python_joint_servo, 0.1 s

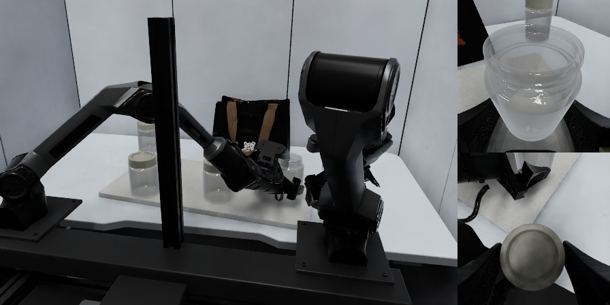R joints -21 50 -9 37 37 -80, 164 -284 96, 48 26 -84, 48 -88 1, 72. L joints -67 145 -92 -67 -36 45, 323 -204 39, 76 -48 -44, -53 -85 1, 74. Camera -576 -188 487, 92 14 -38, 16 -99 1
right.servo_j([-0.369, 0.867, -0.152, 0.644, 0.644, -1.391])
right.gripper.move(0.072)
left.servo_j([-1.177, 2.524, -1.606, -1.163, -0.630, 0.787])
left.gripper.move(0.074)

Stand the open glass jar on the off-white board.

right.servo_j([-0.381, 0.870, -0.152, 0.649, 0.654, -1.403])
right.gripper.move(0.059)
left.servo_j([-1.179, 2.528, -1.598, -1.136, -0.613, 0.786])
left.gripper.move(0.093)
